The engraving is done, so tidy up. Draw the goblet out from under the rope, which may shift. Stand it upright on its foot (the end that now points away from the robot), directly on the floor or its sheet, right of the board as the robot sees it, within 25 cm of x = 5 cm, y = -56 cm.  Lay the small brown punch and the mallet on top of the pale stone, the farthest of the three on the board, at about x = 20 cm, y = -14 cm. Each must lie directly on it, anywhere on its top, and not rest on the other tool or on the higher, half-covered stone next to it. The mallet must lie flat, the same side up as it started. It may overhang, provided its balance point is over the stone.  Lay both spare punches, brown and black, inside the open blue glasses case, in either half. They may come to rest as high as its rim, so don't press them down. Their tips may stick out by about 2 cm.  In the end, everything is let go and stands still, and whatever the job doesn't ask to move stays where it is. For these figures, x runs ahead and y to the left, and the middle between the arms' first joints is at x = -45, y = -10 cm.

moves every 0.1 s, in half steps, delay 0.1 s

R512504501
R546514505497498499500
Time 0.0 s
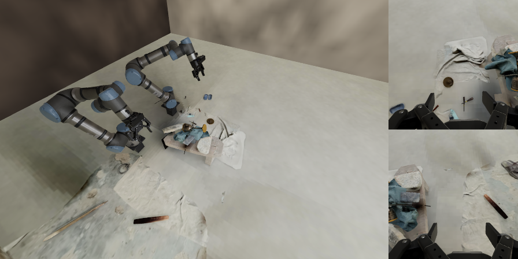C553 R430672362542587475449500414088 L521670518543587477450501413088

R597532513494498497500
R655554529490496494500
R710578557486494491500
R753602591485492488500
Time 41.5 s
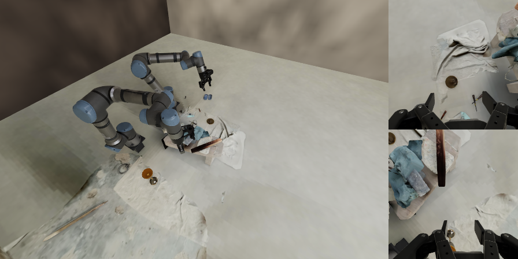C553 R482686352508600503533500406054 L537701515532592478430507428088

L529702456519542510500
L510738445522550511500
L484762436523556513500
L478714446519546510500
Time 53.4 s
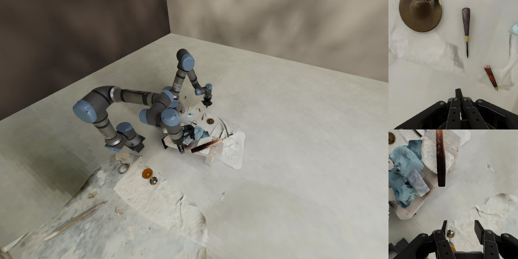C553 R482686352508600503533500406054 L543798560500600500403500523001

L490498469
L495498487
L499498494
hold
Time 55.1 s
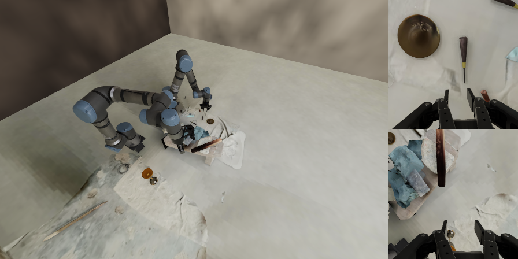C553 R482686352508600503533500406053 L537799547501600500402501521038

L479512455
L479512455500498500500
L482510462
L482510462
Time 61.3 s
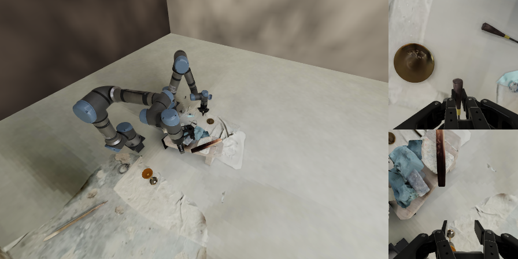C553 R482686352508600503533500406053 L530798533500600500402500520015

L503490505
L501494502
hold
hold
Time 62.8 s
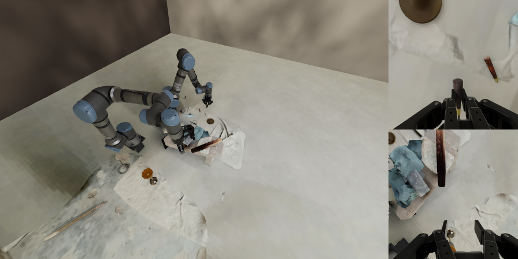C553 R482686352508600503533500406053 L546797575500600500403500524014

L503512765500508500490
L495510710500506500490
L482510715500506500490
L472510693
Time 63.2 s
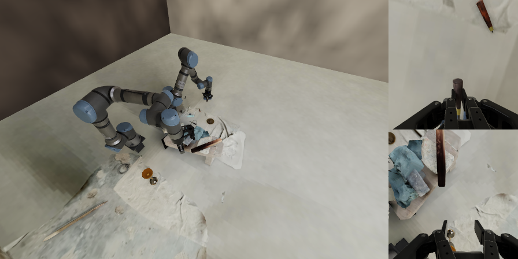C553 R482686352508600503533500406053 L547798603500600500404500527014

L472508662500504500490
L476506614
L483506570
L490504537
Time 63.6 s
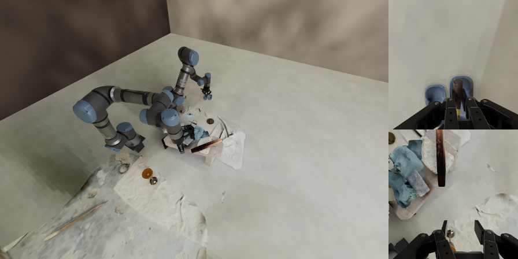C553 R482686352508600503533500406053 L544799620501600500404500528014

L495504516
L497504508
L499502503
hold
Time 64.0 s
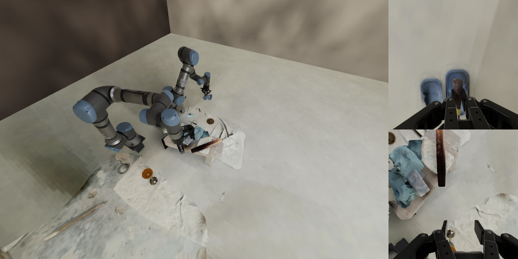C553 R482686352508600503533500406053 L543799623501600500404501529014

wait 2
L500508500
L500512500499502503490
L501516502
L501518502
L501518502
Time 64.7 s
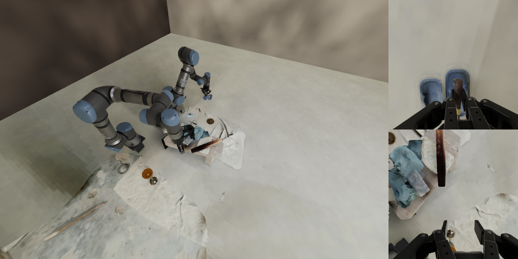C553 R482686352508600503533500406053 L544800623500600500404500529014

L501516502500502500490
L501514502
L501514502
L501512502
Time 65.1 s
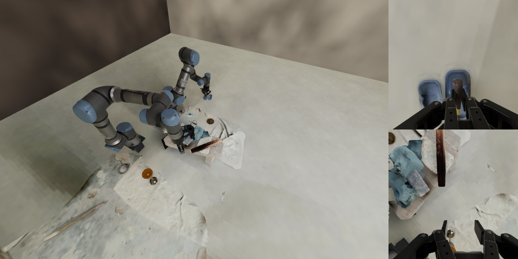C553 R482686352508600503533500406053 L544802624500600500405500530014

L500510500
L500510500
L500508500
L500510500
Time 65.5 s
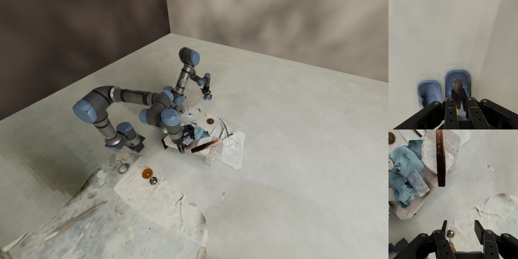C553 R482686352508600503533500406053 L544803624500600500405500530014

L500510500
L500510500
L500510500
L500508500
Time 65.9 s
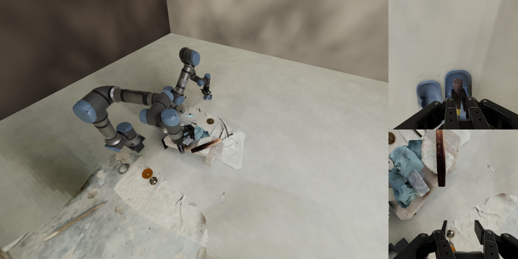C553 R482686352508600503533500406053 L544804624500600500405500530014

L500508500
L500508500
L500510500
L500508500
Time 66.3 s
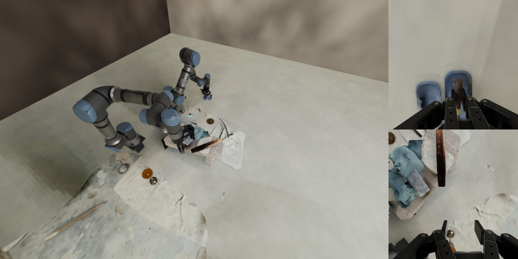C553 R482686352508600503533500406053 L544805624500600500405500530014

L500506500
hold
hold
hold
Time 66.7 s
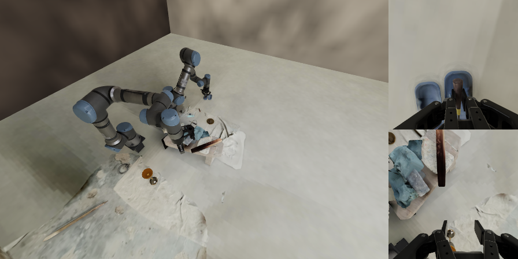C553 R482686352508600503533500406053 L544805624500600500405500530014

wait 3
L500500500500502500516
L500500500500502500516
L500500500500502500516
L500500500500502500516
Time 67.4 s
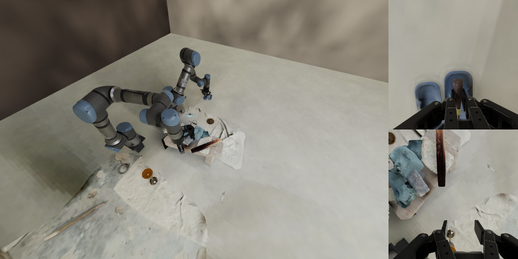C553 R482686352508600503533500406053 L544806624500600500405500530017

L500500500500500500510
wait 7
L498468496
L496438493
L490418476500500500507
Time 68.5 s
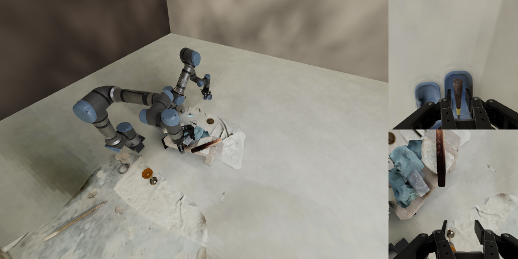C553 R482686352508600503533500406053 L544804624500600500405500530030

L483410459500500500507
L485432463500500500507
L489454470500502500507
L492474481
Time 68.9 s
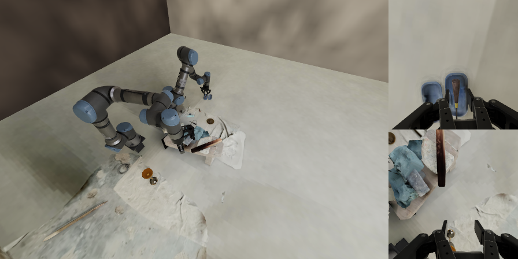C553 R482686352508600503533500406053 L542795620500600500405500530037

L497486490
L499492494
L500494496
L501496497
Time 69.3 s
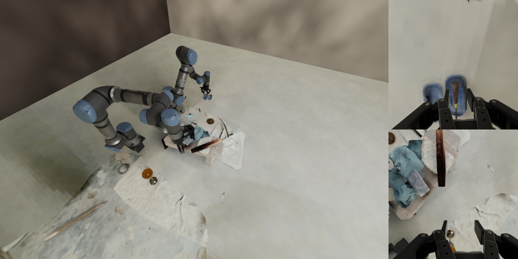C553 R482686352508600503533500406053 L542794619500600500405500531037

L501496497
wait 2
L503500485500506500500
L511506444500520500500
L519514386500544500500
L524524313500570500500
L518532245500598500500
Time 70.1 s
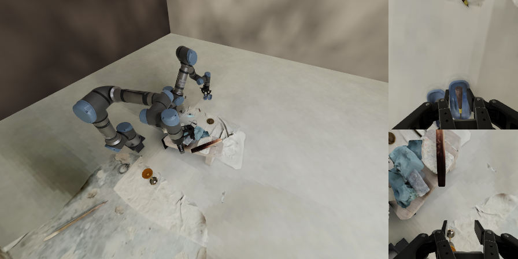C553 R482686352508600503533500406053 L543794613500600500408500538037

L510526282500584500500
L490530243500602500500
L462532211500618500500
L462526263500596500500
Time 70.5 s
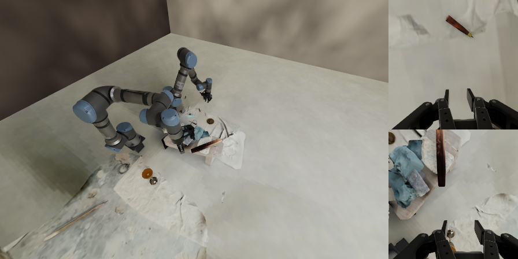C553 R482686352508600503533500406053 L545798584499600500429500570037

L430526232500614500500
L439518306500584500500
L406520278499602498500
L371520263499616498500
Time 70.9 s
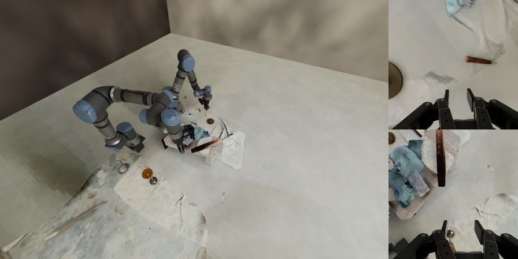C553 R482686352508600503533500406053 L538801554499600500465500594037

L390516307499596498500
L363514303500606500500
L346512319502608499500
L337510330502608499500
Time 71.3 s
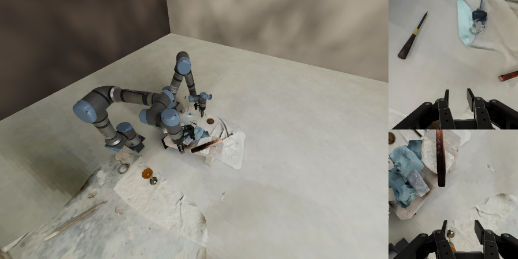C553 R482686352508600503533500406053 L522803525499600500513501599037

L343506356502598499500
L374504397500578500500
L414502435500552500500
L450500465500530500500
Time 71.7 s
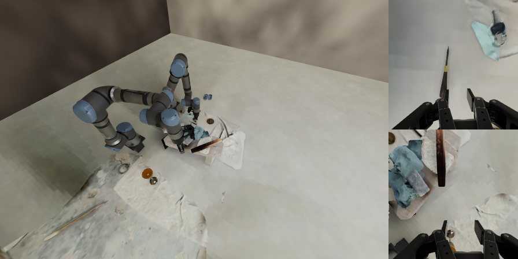C553 R482686352508600503533500406053 L505804509500600500550500587037

L473500483500516500500
L487500493500508500500
L495500496
hold
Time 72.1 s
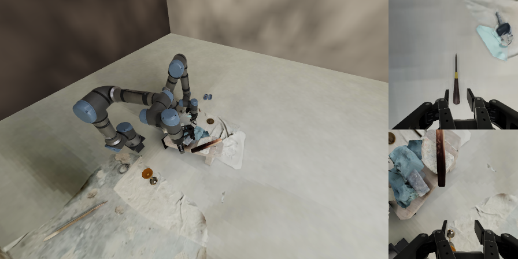C553 R482686352508600503533500406053 L501804507499600500555500583037

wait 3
L500504500
L500510500
L498514501
L497516499500502500500
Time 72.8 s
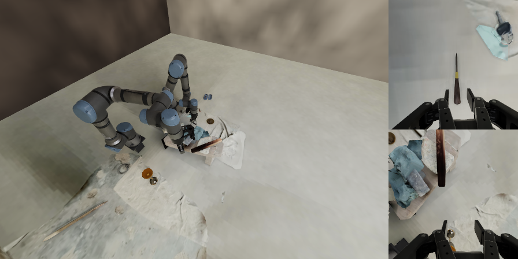C553 R482686352508600503533500406053 L502804507500600500556500583037

L497518499
L496516500
L496516500
L496514502
